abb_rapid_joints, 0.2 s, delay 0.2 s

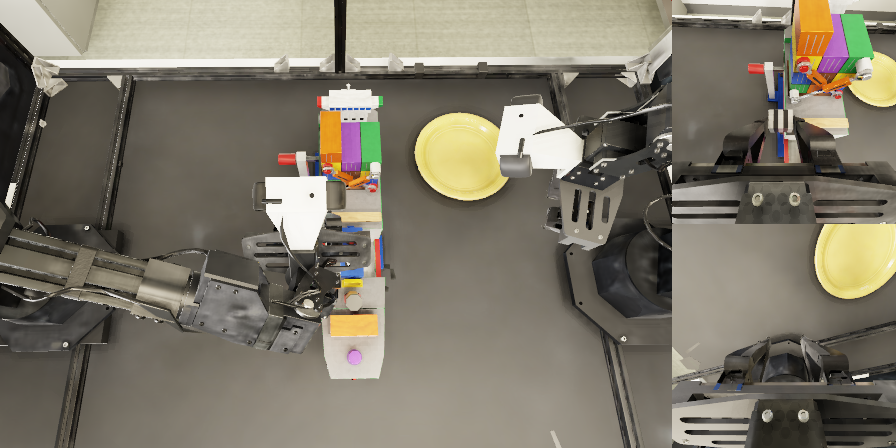R joints -17 -26 38 -1 80 0, 65 -273 183, 0 0 -100, 95 -30 0, 41. L joints -12 20 5 49 81 -117, 70 43 153, 75 -2 -66, -1 -100 2, 30. Camera -119 9 684, 32 0 -95, -1 -100 -1
T_ROB_R: MoveAbsJ [-16.7,-26.0,38.2,-0.9,79.6,0.1], vmax, fine, tool0;
T_ROB_R: g_MoveTo 41.0;
T_ROB_L: MoveAbsJ [-12.3,20.1,5.1,48.9,81.2,-116.9], vmax, fine, tool0;
T_ROB_L: g_MoveTo 29.7;

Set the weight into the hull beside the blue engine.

T_ROB_R: g_MoveTo 40.4;
T_ROB_L: MoveAbsJ [-12.1,21.7,2.3,49.0,81.8,-115.6], vmax, fine, tool0;
T_ROB_L: g_MoveTo 0.0;
